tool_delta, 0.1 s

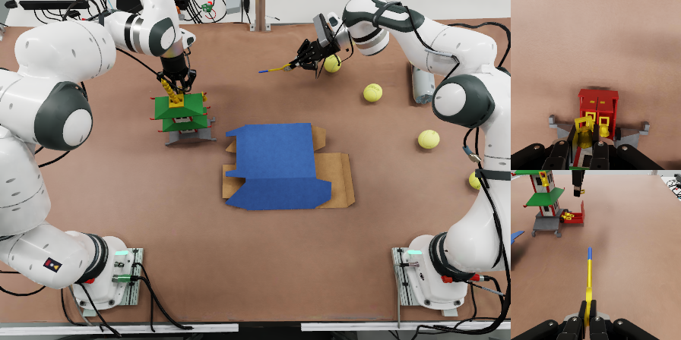R 128 927 769, -82 56 -14, -15 1 99, 7. L -281 922 648, -3 98 -22, 99 6 12, 20. Camera 1039, -1 94 35, 100 1 0

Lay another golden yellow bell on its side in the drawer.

R500500500500500500493 L483498508495501502480
